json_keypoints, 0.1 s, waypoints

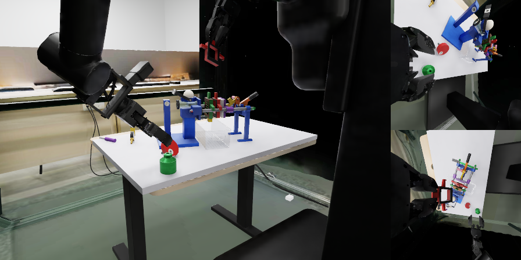R 402 40 383, 14 38 -91, -6 92 38, 18. L 226 363 89, 3 -72 -70, -100 -1 -3, 64. Camera -407 690 313, 79 -55 -26, -57 -82 0
{"right": {"points": [385.2, -6.0, 492.5, 403.5, 22.5, 375.8, 401.3, 57.6, 390.2]}, "left": {"points": [222.3, 449.3, 173.0, 183.5, 362.9, 88.1, 267.5, 363.9, 90.3]}}

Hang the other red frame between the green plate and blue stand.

{"right": {"points": [382.7, 1.0, 492.8, 402.3, 39.3, 380.3, 398.8, 57.6, 387.7]}, "left": {"points": [201.8, 475.1, 147.7, 165.3, 386.6, 63.7, 250.1, 389.6, 66.6]}}
